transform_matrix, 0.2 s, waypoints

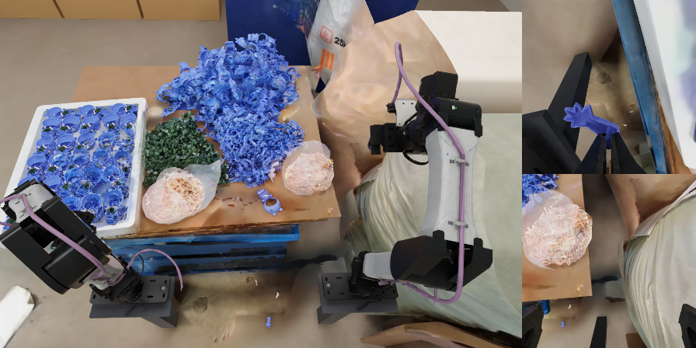R 273 -358 761, 47 -1 -88, -1 -100 0, 90. L 117 427 528, -1 -12 -99, 97 -25 2, 3. Camera -192 -11 1335, 55 -3 -83, -2 -100 3
right matrix: 0.882 -0.013 0.471 0.273 -0.010 -1.000 -0.009 -0.358 0.471 0.003 -0.882 0.761; gripper: 0.090
left matrix: 0.249 0.968 -0.009 0.117 0.961 -0.248 -0.119 0.427 -0.118 0.021 -0.993 0.528; gripper: 0.003

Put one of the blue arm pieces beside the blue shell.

right matrix: 0.882 -0.013 0.472 0.273 -0.010 -1.000 -0.009 -0.358 0.472 0.003 -0.882 0.761
left matrix: 0.251 0.967 -0.038 0.128 0.959 -0.254 -0.127 0.397 -0.132 -0.004 -0.991 0.553; gripper: 0.000
